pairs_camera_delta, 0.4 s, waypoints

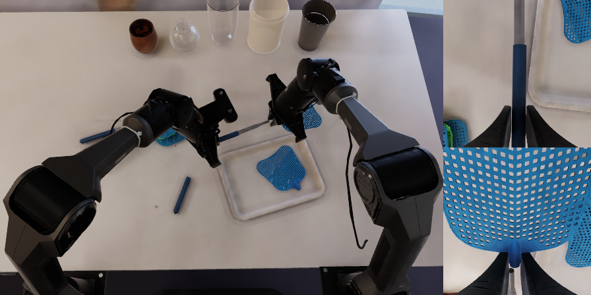R 129 -68 869, -23 32 92, 38 90 -22, 9. L -22 -15 837, 31 25 92, 39 85 -36, 13. Camera 858, 0 -38 -93

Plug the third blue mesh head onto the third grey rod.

R: position x=+0 y=+0 z=+0 grip=-9 | L: position x=+7 y=-1 z=-1 rotation rx=+0.0 ry=+0.2 rz=+0.0 grip=-13
